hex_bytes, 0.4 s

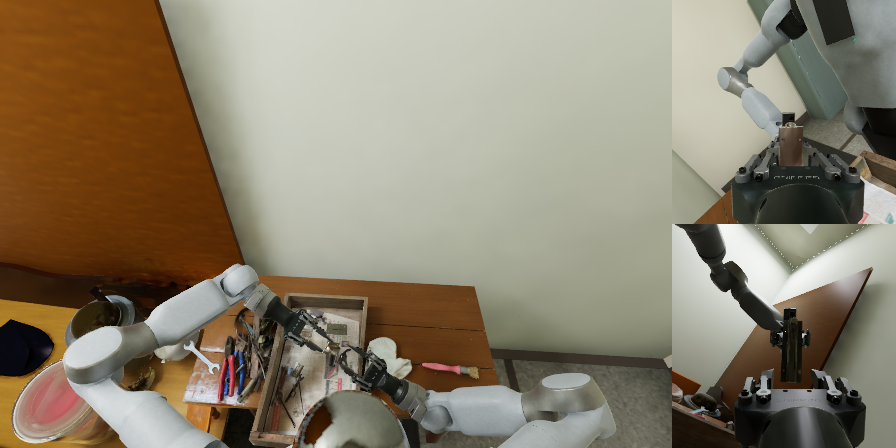R 25 946 376, -84 -36 41, 55 -50 67, 50. L -22 893 379, 83 28 -48, -55 48 -68, 32. Camera 1200, 0 74 68, 100 0 0

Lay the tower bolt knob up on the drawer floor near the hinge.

83E7EF9487C77F787B8187FE807801800800800DD2
